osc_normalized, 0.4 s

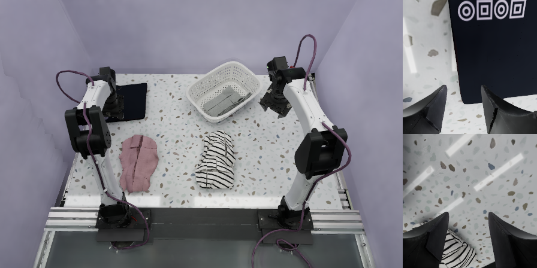R 381 -271 186, 31 -25 -92, -61 -80 2, 55. L 451 380 72, 14 26 -95, 98 9 17, 48. Camera -163 11 970, 49 0 -87, 1 -100 0

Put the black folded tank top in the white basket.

[0.000, 0.000, 0.000, 0.000, 0.000, 0.000, -0.30, 0.001, -0.005, -0.273, 0.004, 0.000, 0.004, -0.10]
